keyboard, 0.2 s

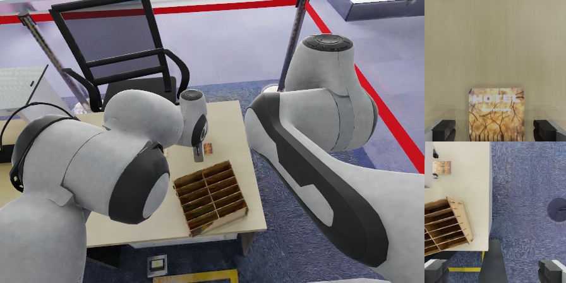R 166 468 317, 2 100 1, 100 -2 9, 78. L -82 754 528, 0 100 0, -8 0 100, 68. Camera 777, -3 81 59, 100 4 0

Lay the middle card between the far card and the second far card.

L> a28 r9 s15 x1
